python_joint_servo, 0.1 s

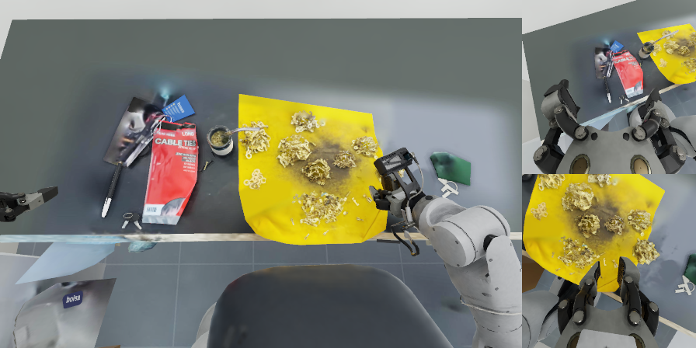R joints -78 -39 97 -135 -30 11 84, 389 -248 117, 57 30 -77, 42 -91 -5, 31. L joints 110 -30 -161 -116 -8 -17 -80, 358 452 308, 77 -31 -56, -37 -93 2, 121. Camera 185 32 847, 31 0 -95, 0 -100 0
right.servo_j([-1.364, -0.684, 1.690, -2.357, -0.519, 0.197, 1.469])
right.gripper.move(0.031)
left.servo_j([1.918, -0.531, -2.804, -2.021, -0.135, -0.302, -1.402])
left.gripper.move(0.121)

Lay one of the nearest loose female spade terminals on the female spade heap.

right.servo_j([-1.168, -0.568, 1.370, -2.412, -0.505, 0.336, 1.531])
right.gripper.move(0.030)
